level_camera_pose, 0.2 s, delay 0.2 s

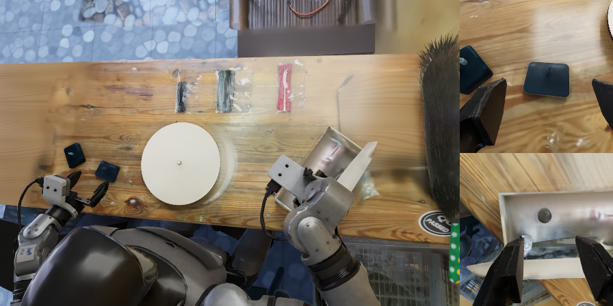R 45 611 -1, -9 99 8, 62 0 79, 49. L -478 652 29, 21 65 74, 96 -1 -27, 80. Camera 708, -18 97 13, 98 19 0
R511653250491599508562500579049 L381663257521565574596499473080

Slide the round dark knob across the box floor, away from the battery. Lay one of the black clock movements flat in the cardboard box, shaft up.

R512655249499600500560500580048 L381663257521565573596499473080
